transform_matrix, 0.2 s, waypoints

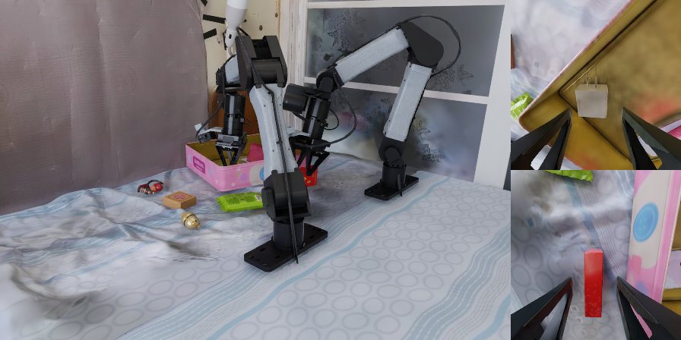R 187 -62 65, 8 27 -96, 96 -28 0, 60. L 356 52 66, -1 14 -99, 54 -83 -13, 69. Camera -494 851 455, 65 -69 -33, -73 -69 0
right matrix: 0.272 0.959 0.079 0.187 0.921 -0.283 0.267 -0.062 0.278 0.000 -0.961 0.065; gripper: 0.060
left matrix: 0.840 0.542 -0.014 0.356 0.538 -0.831 0.141 0.052 0.065 -0.126 -0.990 0.066; gripper: 0.069

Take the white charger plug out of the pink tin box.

right matrix: 0.298 0.951 0.078 0.185 0.918 -0.308 0.248 -0.065 0.260 -0.003 -0.966 0.051; gripper: 0.059
left matrix: 0.838 0.545 -0.022 0.349 0.543 -0.828 0.144 0.057 0.060 -0.132 -0.989 0.051; gripper: 0.068
